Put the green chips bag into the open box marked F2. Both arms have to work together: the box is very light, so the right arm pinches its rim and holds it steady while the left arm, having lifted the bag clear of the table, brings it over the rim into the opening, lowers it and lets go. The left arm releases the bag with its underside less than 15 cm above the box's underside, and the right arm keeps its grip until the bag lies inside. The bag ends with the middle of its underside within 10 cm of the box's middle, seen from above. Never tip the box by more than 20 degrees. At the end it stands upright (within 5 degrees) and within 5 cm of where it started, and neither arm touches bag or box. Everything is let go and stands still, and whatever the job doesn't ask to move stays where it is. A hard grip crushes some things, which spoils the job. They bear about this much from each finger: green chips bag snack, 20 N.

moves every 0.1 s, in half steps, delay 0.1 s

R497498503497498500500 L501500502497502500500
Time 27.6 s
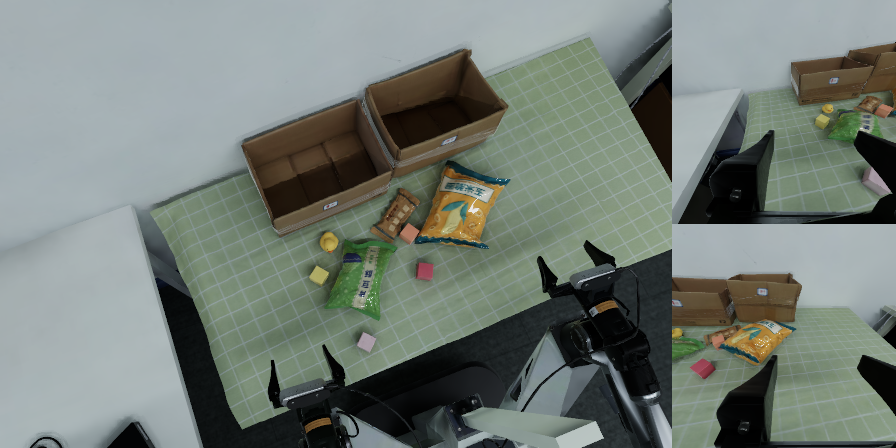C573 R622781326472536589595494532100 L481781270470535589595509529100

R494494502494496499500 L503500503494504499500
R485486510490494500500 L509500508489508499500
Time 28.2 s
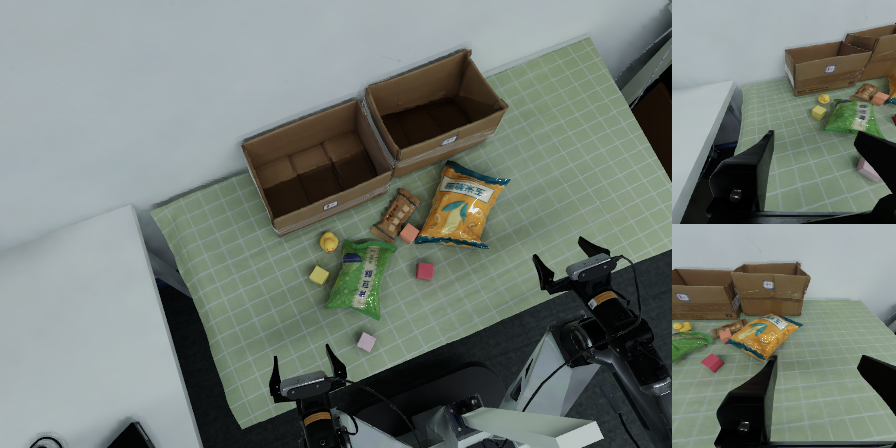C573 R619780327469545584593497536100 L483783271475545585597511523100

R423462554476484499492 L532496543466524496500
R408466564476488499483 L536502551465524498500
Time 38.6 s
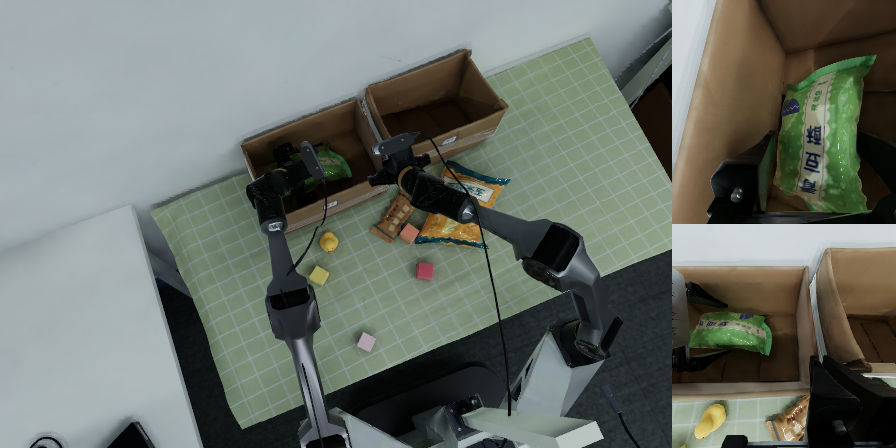C573 R529790383473574562592500540007 L480812385528580553545538419099

L504510499
L506512498
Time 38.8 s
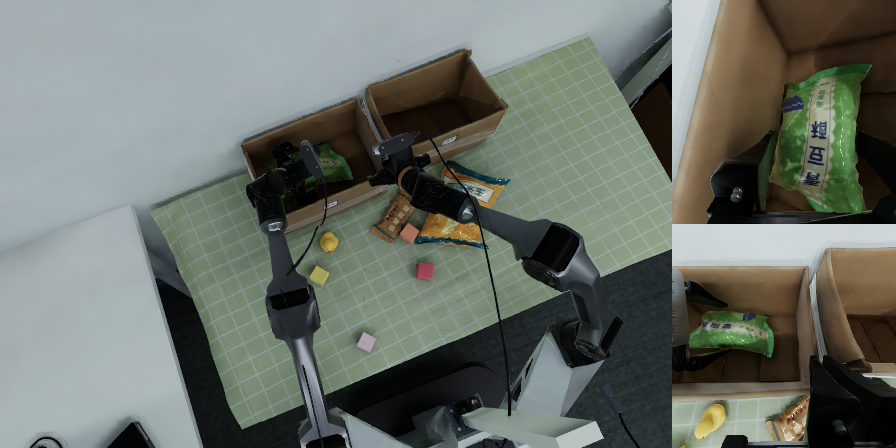C573 R529790383473574562592500540007 L480812385528580553545537419099

L506510498
L504504499
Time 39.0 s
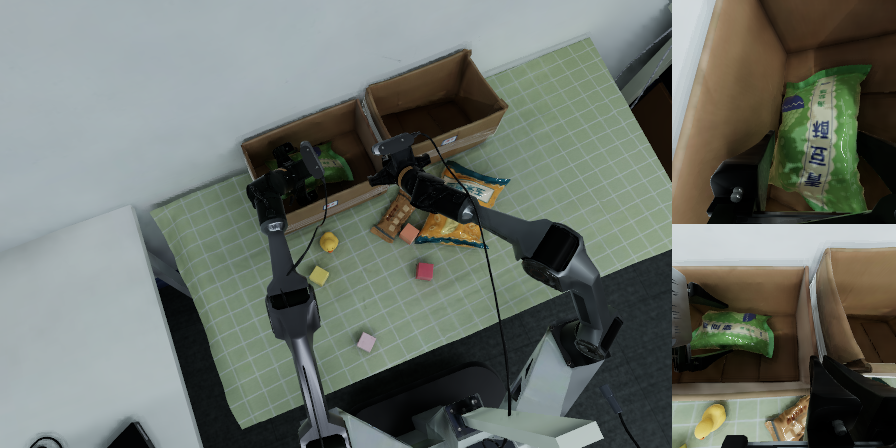C573 R529790383473574562592500540007 L480812385529580553546537419099

L502504499
L502502499
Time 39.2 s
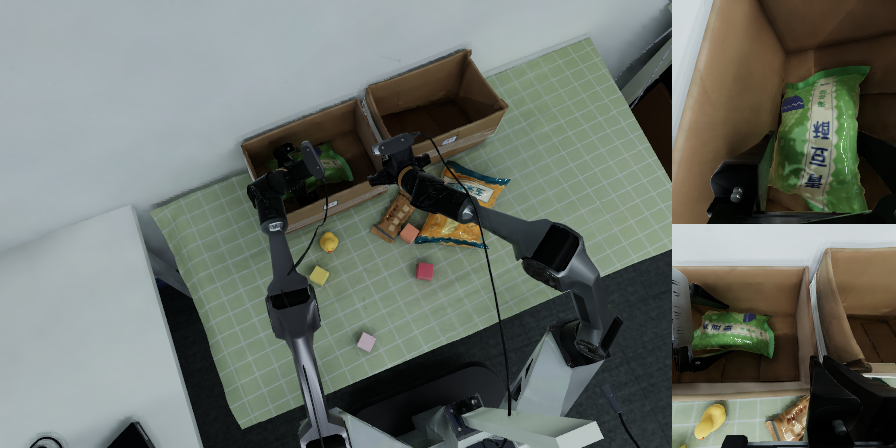C573 R529790383473574562592500540007 L480813385529580552546536419099

hold
hold
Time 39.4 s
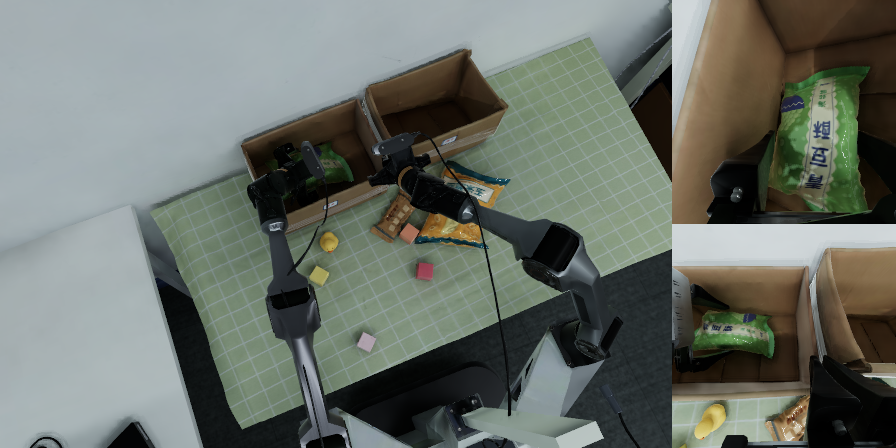C573 R529790383473574562592500540007 L480813385529580552546536419099

L499492498
L497482497
L493456495504498502500
L489430496507498502500
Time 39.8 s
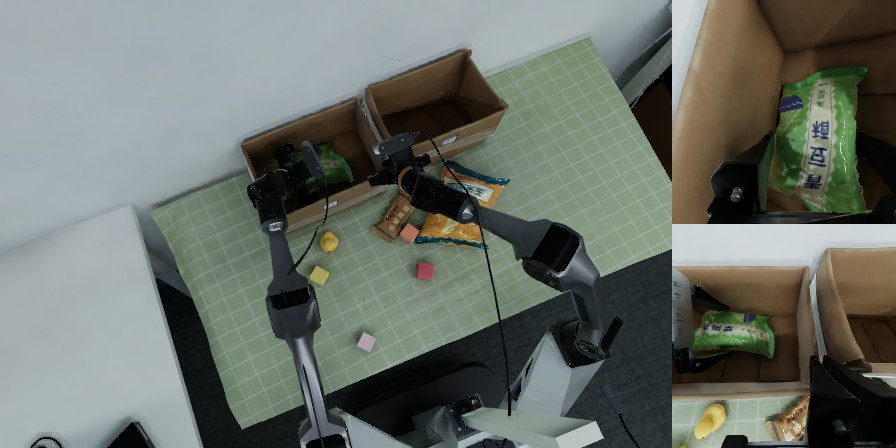C573 R529790383473574562592500540007 L481813384529581551546535418099

L483394498513496503500
L481374502515494503500
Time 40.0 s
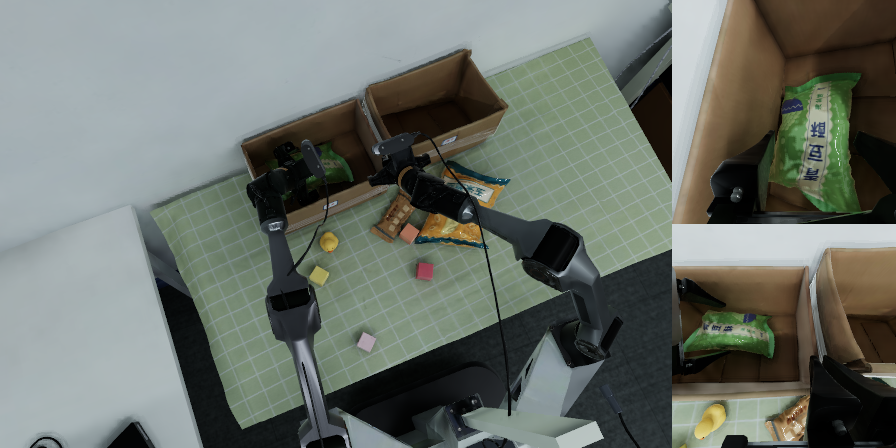C573 R529790383473574562592500540007 L481807384529580553546537419099

L482370494514492501500
L482370487513492503500
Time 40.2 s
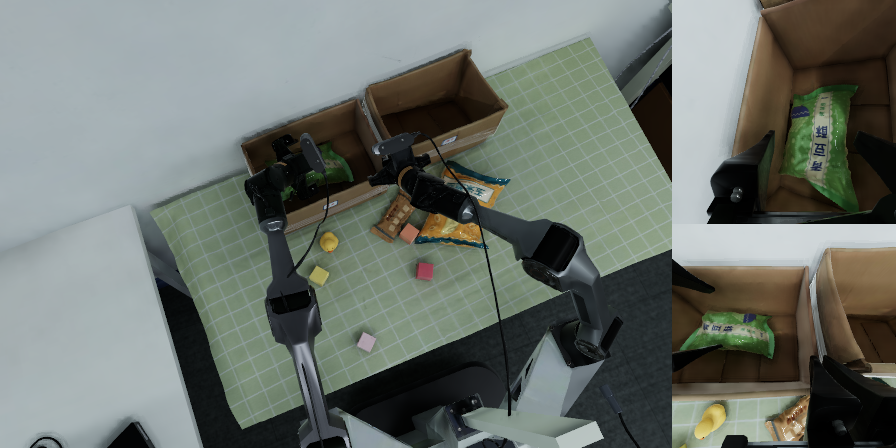C573 R529790383473574562592500540007 L481797385528578556547540421099

R500494500501500502514 L486388476507496502500
R500486500503500503512 L491410466
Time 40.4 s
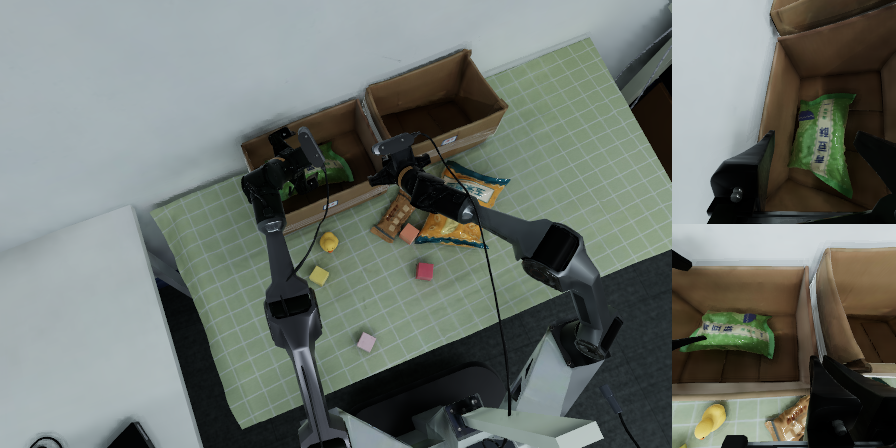C573 R529790383473574562592500540007 L481789385528576559548542423099

R500462497505500506508 L495440463494500502500
R502438496508498509500 L497462464491500502500
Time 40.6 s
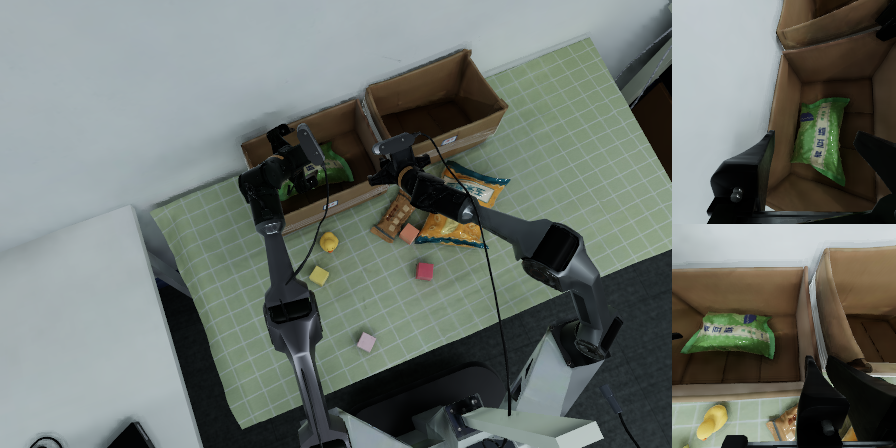C573 R529790383473573562592501539019 L481779382528575560548543423099

R511420481510498510505 L493482475493500501500
R518414465512498511500 L490488488
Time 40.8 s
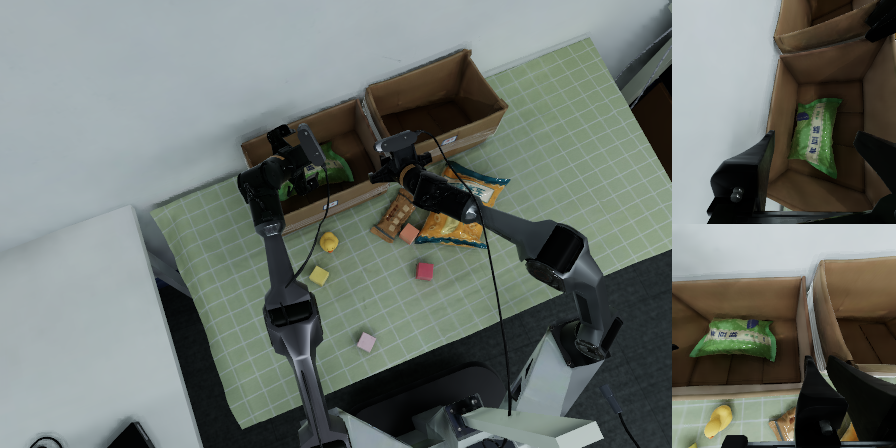C573 R529785383471571564592503539021 L482777380528577558547541422099

R523432456509498508528 L488494494
R522446454508496507527 L486492496
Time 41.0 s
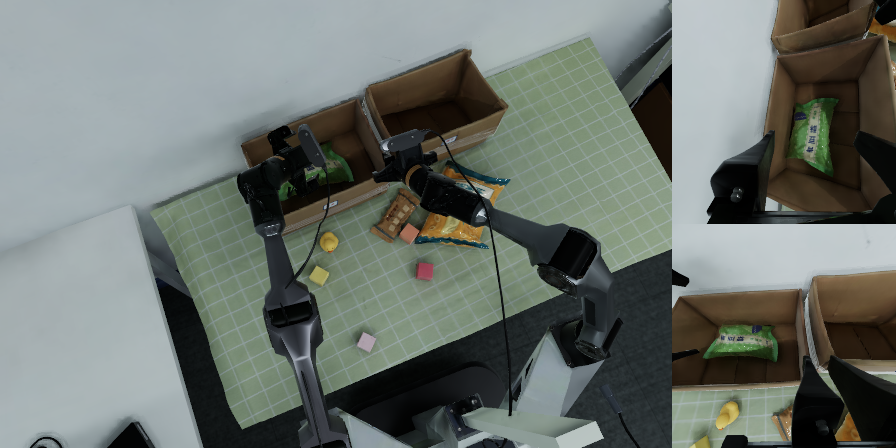C573 R530778380468568566592506538030 L482776379529577556547540421099

R513470469505496503513 L486492499
R507486484 L486492499
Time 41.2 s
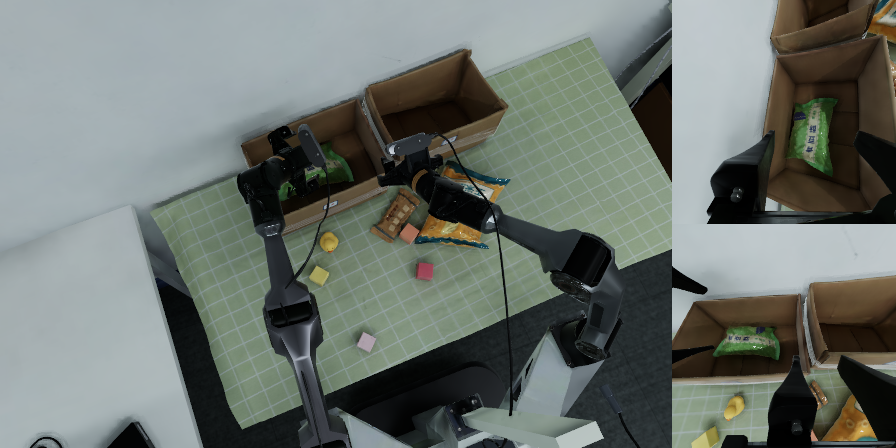C573 R532774377467566567592507539049 L482776379529577556547540421099

R504496492 L487492497
R503500495 L492494499
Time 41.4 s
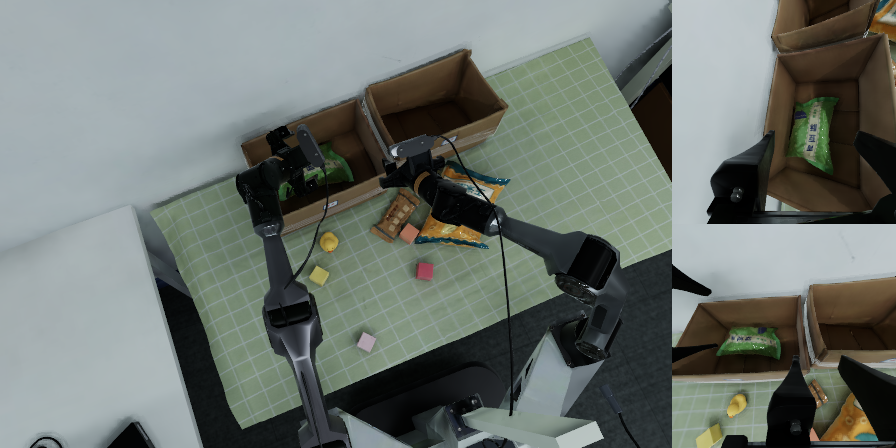C573 R532773376466566567592508539050 L481776379529577556547540421099

R502498496 L497496500
R502496496
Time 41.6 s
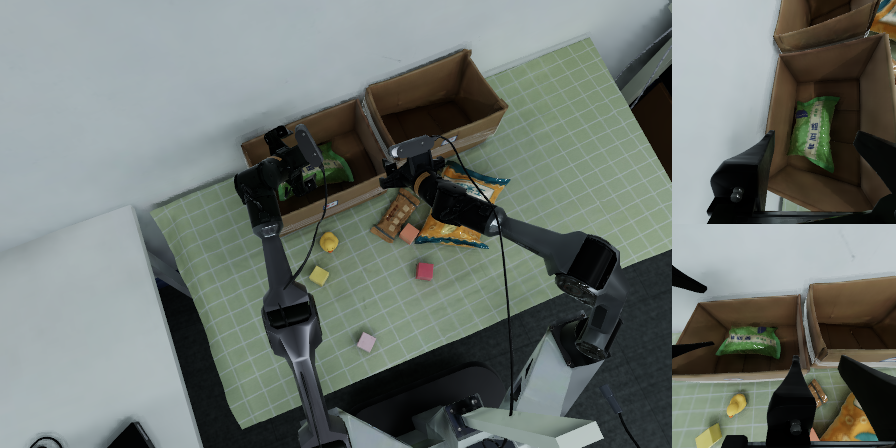C573 R532773376466566567592508539050 L480775378528577557548541422099

R502498496
hold
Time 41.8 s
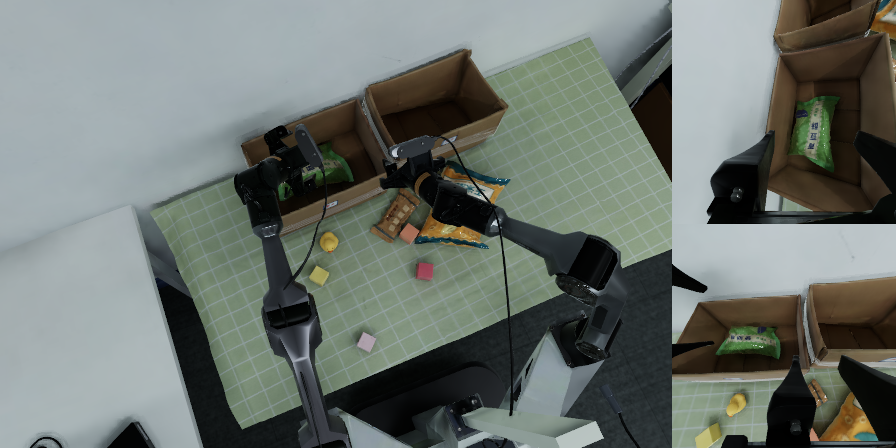C573 R532773375466566567592508539050 L480775378528577557547541422099

hold
hold
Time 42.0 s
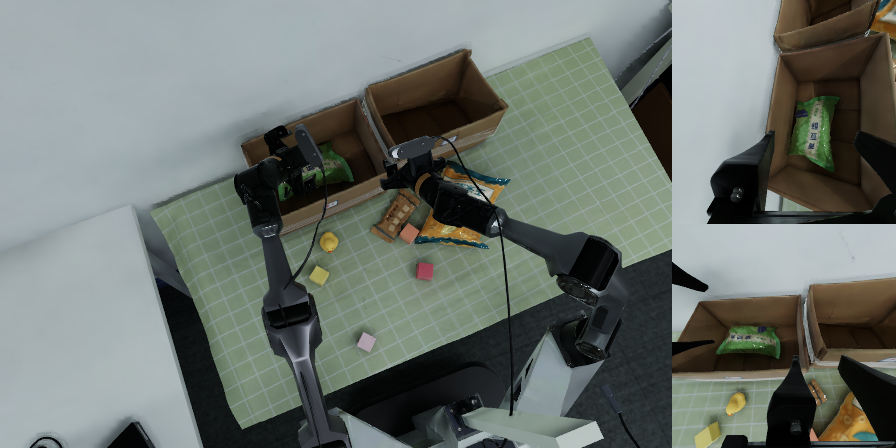C573 R532773375466566567591507540050 L480775378528577557547541422099

hold
hold
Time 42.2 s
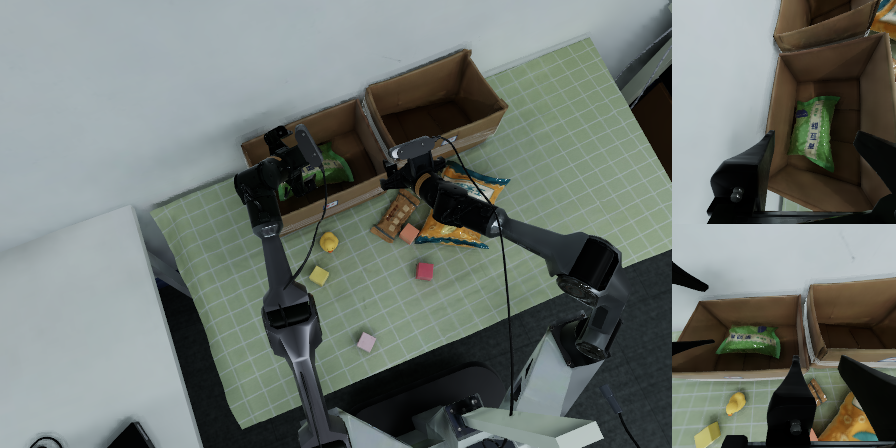C573 R532773375466566567591507540050 L480775378528577557548541422099

hold
hold
